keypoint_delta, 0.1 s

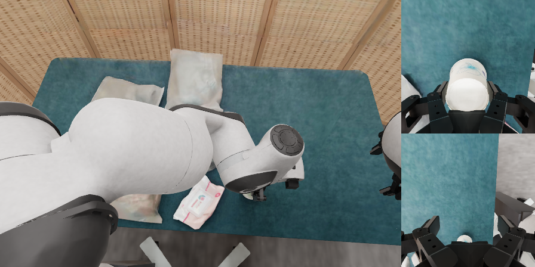R 405 546 177, 0 100 0, -7 0 -100, 85. L 167 769 208, 0 100 0, -6 0 -100, 56. Camera 859, 0 89 45, 100 0 0

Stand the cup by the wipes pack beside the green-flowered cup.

R500500500 L496495501500499503499499494
